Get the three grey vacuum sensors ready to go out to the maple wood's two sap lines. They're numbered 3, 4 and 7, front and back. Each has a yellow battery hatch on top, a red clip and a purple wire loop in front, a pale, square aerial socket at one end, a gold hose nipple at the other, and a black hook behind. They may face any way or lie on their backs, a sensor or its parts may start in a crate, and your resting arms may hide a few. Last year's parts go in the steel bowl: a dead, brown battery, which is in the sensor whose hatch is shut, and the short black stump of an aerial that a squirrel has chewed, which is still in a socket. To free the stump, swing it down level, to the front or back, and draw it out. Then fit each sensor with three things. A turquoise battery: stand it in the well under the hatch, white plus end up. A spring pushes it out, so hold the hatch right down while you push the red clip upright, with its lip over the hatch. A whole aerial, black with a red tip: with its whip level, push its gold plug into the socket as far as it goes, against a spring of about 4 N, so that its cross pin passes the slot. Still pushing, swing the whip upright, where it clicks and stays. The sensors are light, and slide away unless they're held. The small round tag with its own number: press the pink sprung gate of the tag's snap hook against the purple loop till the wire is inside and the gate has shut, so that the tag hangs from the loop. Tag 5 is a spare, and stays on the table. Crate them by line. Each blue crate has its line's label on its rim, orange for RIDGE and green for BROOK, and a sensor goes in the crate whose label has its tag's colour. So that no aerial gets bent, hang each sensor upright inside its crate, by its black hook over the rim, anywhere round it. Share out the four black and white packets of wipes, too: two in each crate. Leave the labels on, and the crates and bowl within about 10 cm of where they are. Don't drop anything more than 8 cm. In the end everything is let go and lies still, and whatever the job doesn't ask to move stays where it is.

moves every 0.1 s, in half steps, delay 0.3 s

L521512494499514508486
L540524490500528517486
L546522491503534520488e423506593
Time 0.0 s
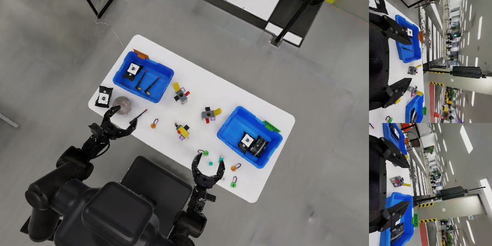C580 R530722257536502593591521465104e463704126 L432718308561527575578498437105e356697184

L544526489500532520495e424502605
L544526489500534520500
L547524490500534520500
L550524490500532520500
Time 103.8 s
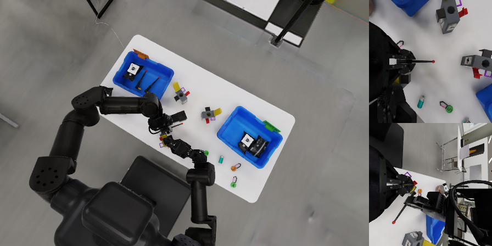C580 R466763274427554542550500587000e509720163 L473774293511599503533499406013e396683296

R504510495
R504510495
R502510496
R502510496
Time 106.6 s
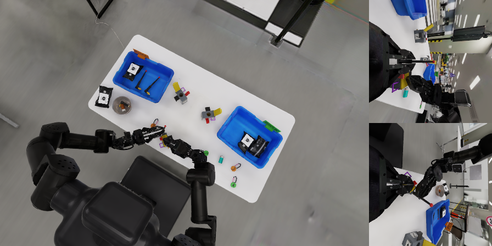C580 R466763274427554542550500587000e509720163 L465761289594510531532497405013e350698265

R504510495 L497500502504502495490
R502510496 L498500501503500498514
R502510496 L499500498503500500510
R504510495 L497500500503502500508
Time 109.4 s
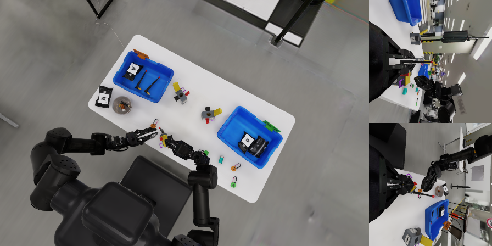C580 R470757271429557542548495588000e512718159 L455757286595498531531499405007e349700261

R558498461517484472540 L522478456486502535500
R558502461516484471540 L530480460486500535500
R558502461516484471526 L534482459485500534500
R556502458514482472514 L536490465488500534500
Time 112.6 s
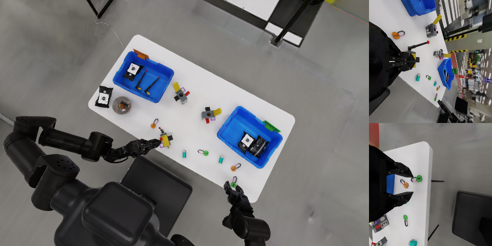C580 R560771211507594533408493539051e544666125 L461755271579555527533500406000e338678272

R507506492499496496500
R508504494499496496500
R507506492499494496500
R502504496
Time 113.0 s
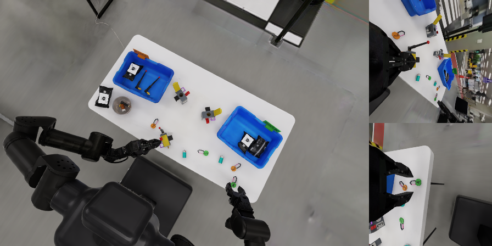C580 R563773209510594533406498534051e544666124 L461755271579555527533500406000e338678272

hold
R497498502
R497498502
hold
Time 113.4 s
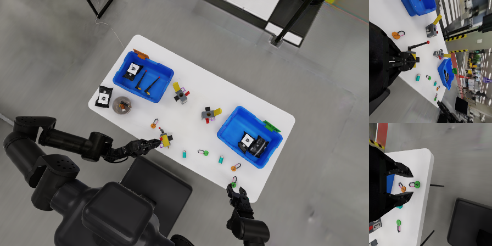C580 R565774208511594533405500532051e544665124 L461755271579555527533500406000e338678272

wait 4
R500516503 L512510503
R502532506 L525520506
R503526500 L517516510
R503522500497500500500 L516514511
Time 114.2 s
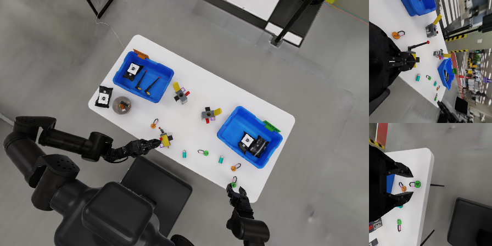C580 R564774209511594533405500532051e545665125 L462756270579555527533499405000e339679272

R504522505 L517516510
R504522502 L517514510502502499500
R503516500 L512510509
R504514502 L506510508
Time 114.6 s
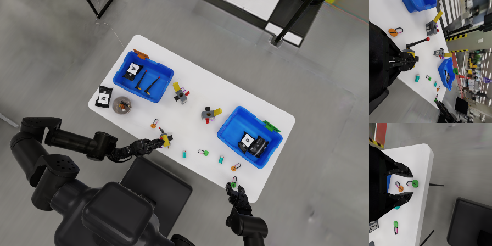C580 R565779210511594532405500531051e547665129 L466759271579555527533499406000e342683272

R504514502 L502510506
R501514502 L501508504
R501508502 L500512503
L500514500
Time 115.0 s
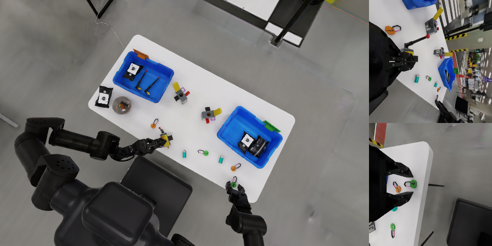C580 R565782210511594532405500531051e548666130 L468761272579555527532500405000e343686272

R500502500500500500460 L497512500
R499502498498500501460 L496510498
R499502498498500501460 L494508499
R500502500501500502470 L493508498
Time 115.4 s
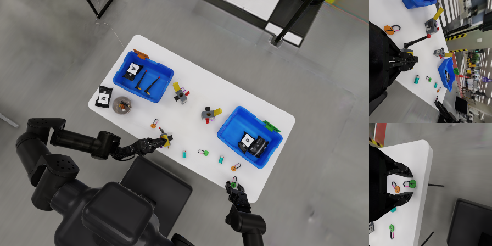C580 R565783210511594532405500531046e548667130 L468762273580554527532500405000e344686272

R499502498501500502470 L493508498
R499500496500500500470 L494508499
L494508499
L494508499
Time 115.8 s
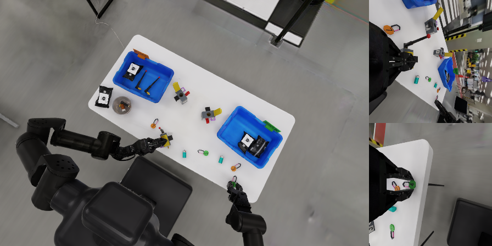C580 R565783210510594533405499531031e548667131 L469762273580554527532500405000e344687271

L494508499
L496508498
L496508498
L494508499
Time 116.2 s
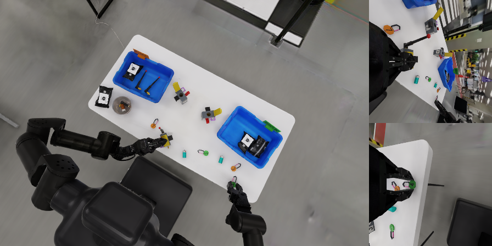C580 R565783210510594532405500531031e548667130 L469762273580554527532500405000e344687271

L494508499
L496508498
L494508499
L494508499
L496508498
L494508499
L494508499
R497470502 L494508499
R495438504498498501490 L494508499
R478444517499494508490 L494508499
R452466523497492520490 L494508499
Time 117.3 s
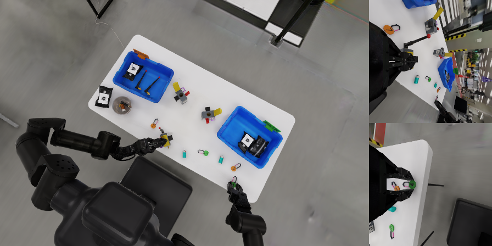C580 R565782209510594532405499532031e548666131 L469762273580554527532500405000e344687271

R444478525497492522490 L494508499
R446480525497492520490 L494508499
R443486520497492520490 L494508499
R443488520496490521490 L494508499
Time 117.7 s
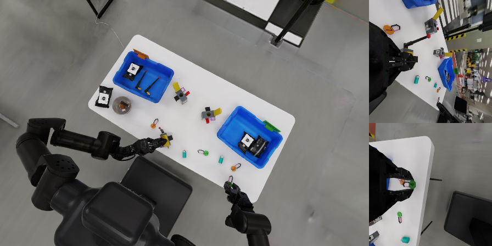C580 R556774212498595530405489528031e552657134 L469762273580554527532500405000e344687271

R438492517495490524490 L494508499
R442494519496492521490e516476561 L494508499
R441494522496492521490 L494508499
R439492526498492521490 L494508499
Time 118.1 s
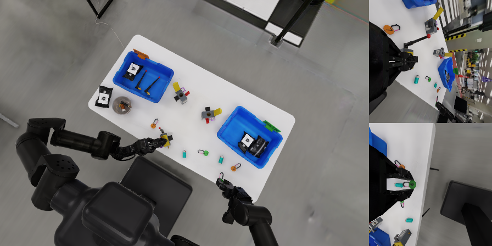C580 R543770217480594527406473523031e559646148 L469762273580554527532500405000e344687271

R442494526498492521490 L494508499
R440496523497492522490 L494508499
R442496526497492522490 L494508499
R441496524497492522490 L494508499
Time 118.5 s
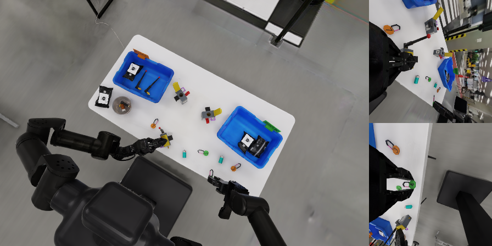C580 R529769221462590523411458519031e561642161 L469762273580554527532500405000e344687271

R441498524498492521490 L494508499
R439498526498492521490 L494508499
R439498526497492522490 L494508499
R440498527497492522490 L494508499
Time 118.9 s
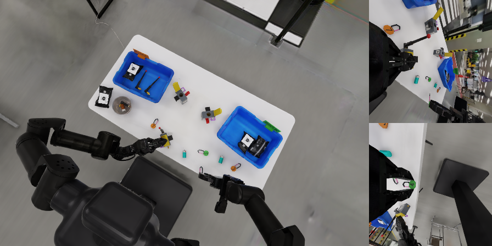C580 R515767225446582518419443515031e562643174 L469762273580554527532500405000e344687271

R442500526497492520490 L494508499
R440500527498492521490 L494508499
R439498528497492522490 L494508499
R440502527497492522490 L494508499
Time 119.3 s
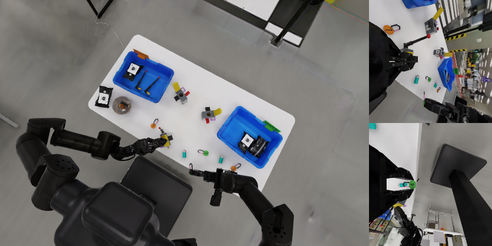C580 R502767230431572513429430512031e560647186 L469762273580554527532500405000e344687271

R440502530497492522490 L494508499
R440502527497492522490 L494508499
R441502532498492521490 L494508499
R441504532498492521490 L494508499
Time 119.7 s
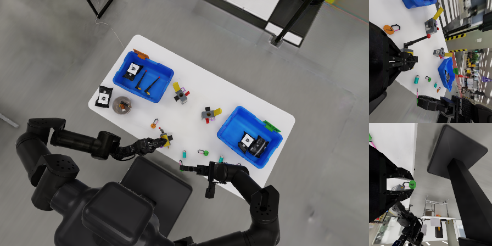C580 R488766235419559506442419511031e556654199 L469762273580554527532500405000e344687271

R444504535497492522490 L494508499
R445506536497494522490 L494508499
R469508526500496510490 L494508499
R483514528500498503490 L494508499
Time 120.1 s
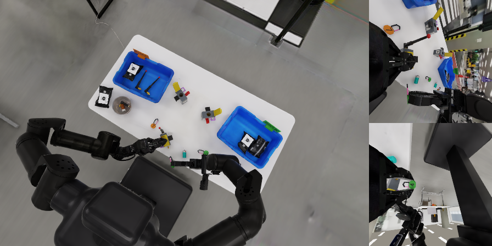C580 R475766241410543500457410510031e549662210 L469762273580554527532500405000e344687271

R486516535500500503490 L494508499
R480514537 L494508499
R490514530 L494508499
R493510528 L494508499
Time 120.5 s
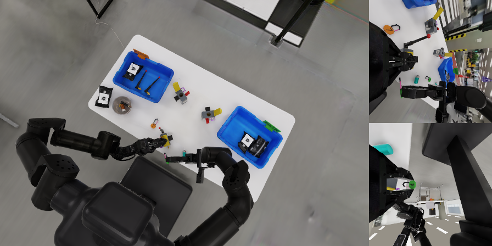C580 R468768246407536497464407510031e542670217 L469762273580554527532500405000e344687271

R496510521 L494508499
R496508518 L494508499
R498506517 L494508499
R498506517e489520498 L494508499
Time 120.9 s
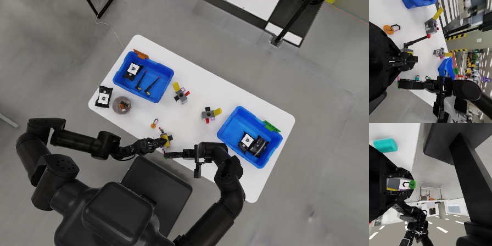C580 R466770252406535497465407510031e536674221 L469762273580554527532500405000e344687271

R496506515e490522497 L494508499
R498506517 L494508499
R501504512 L494508499
R499500506 L494508499
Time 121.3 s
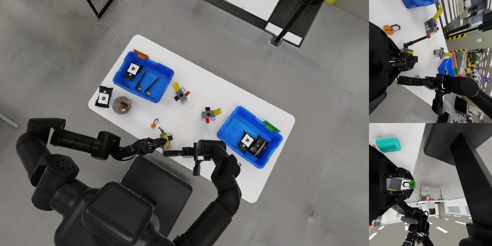C580 R465772254406535496465407510031e534676222 L469762273580554527532500405000e344687271

L494508499
L494508499
L494508499
L494508499
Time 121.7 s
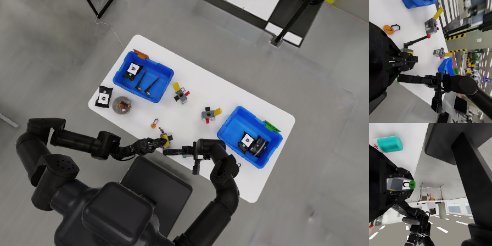C580 R465772256406535497465407510031e533677222 L469762273580554527532500405000e344687271

L494508499
L494508499
L494508499
L494508499
L494508499
L494508499
L494508499
R501494504504500502490 L494508499
R502486509510502503490 L494508499
R500482507507502502490 L494508499
R498484501 L494508499
R497486502 L494508499
R498486504 L494508499
R498486501e512498489 L494508499
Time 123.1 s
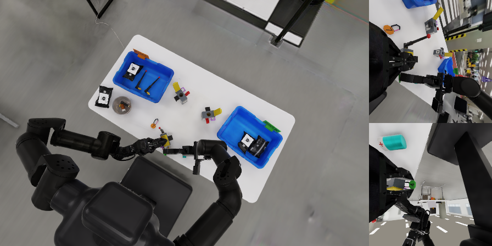C580 R465770257406534499466406506031e536676221 L469762273580554527532500405000e344687271

R498484501e515498486 L494508499
R499486498502502503490 L494508499
R498490494505500504490 L494508499
R500498493518500507490 L494508499
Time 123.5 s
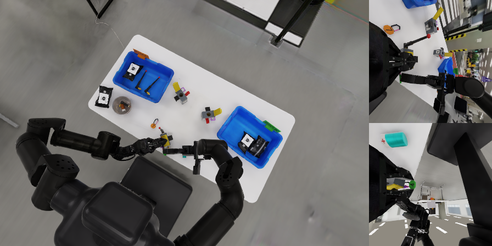C580 R465768257406535499465407506031e537675220 L469762273580554527532500405000e344687271

R499504496527502510490 L494508499
R496508495530502513490 L494508499
R495510494531500514490 L494508499
R495508494517500510490 L494508499
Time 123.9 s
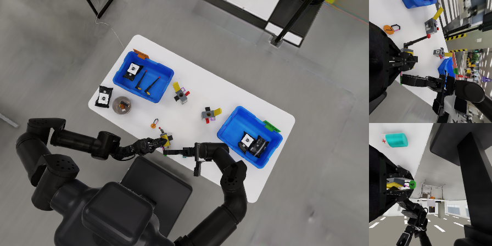C580 R466767256405533502467406497031e540675216 L469762273580554527532500405000e344687271

R498510494519502508490 L494508499
R500510500531502512490 L494508499
R500510493516500508514 L494508499
R498504497501500502512 L494508499
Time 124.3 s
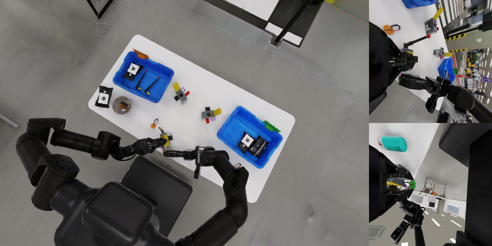C580 R465769256403524508475406479031e542680211 L469762273580554527532500405000e344687271

R498500501500500500510 L494508499
L494508499
L494508499
L494508499
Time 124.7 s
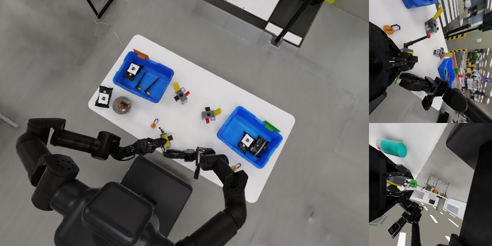C580 R465770255403520511478407469039e542683208 L469762273580554527532500405000e344687271

L494508499
L494508499
L494508499
L494508499
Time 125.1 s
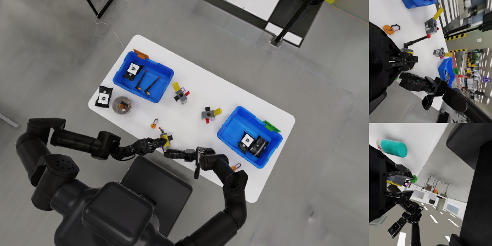C580 R465770255403520511478408469042e542683208 L469762273580554527532500405000e344687271

L494508499
L494508499
L494508499
L494508499
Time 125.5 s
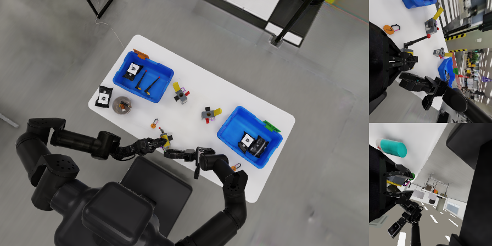C580 R465770255402519511478407469042e542683208 L469762273580554527532500405000e344687271

L494508499
L494508499
L494508499
L494508499
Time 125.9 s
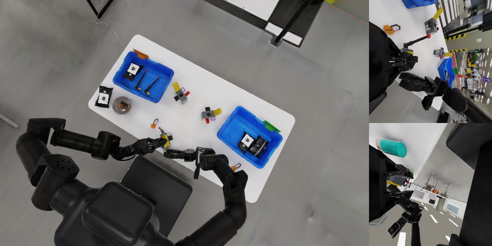C580 R465770255402519511478407469042e542683208 L469762273580554527532500405000e344687271

L494508499
L494508499
L494508499
L494508499
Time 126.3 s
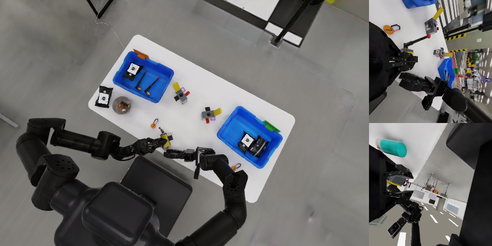C580 R465770255402519511478407469042e542683208 L469762273580554527532500405000e344687271

L494508499
L494508499
L494508499
L494508499
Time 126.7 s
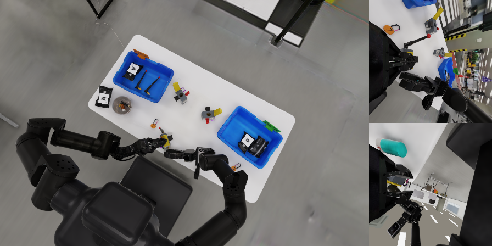C580 R465770255402519511478407469042e542683208 L469762273580554527532500405000e344687271

L494508499
L494508499
L494508499
L494508499
